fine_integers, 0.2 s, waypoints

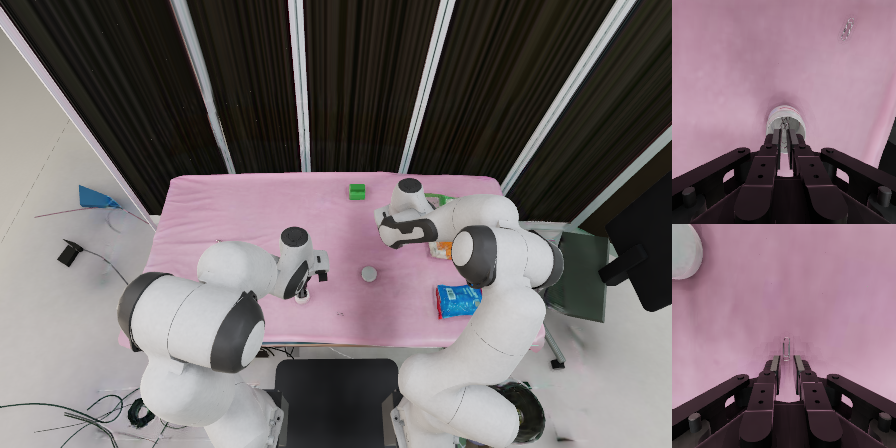R 570 -213 31, 0 0 -100, 99 16 0, 14. L 364 112 83, 0 0 -100, -99 -14 0, 7. Camera -104 24 1199, 54 -2 -84, -1 -100 2
56990,-21298,3065,-20274,-23931,16,1383,36372,11237,8304,-23662,20614,52,722

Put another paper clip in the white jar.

56980,-21263,3173,-20279,-23936,28,1378,36114,11533,7828,-23481,20801,-51,21
